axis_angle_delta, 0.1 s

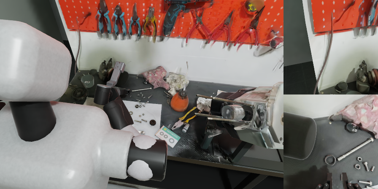R 504 -45 61, 74 -17 -65, -21 -98 1, 17. L 463 324 213, 93 -25 -27, -26 -96 -2, 70. Camera -177 -246 769, 68 12 -72, 17 -99 0

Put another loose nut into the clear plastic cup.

right position: 0.4 -4.1 -1.4; rotation: 0.09 0.13 -0.99 9.0; gripper: 1.7
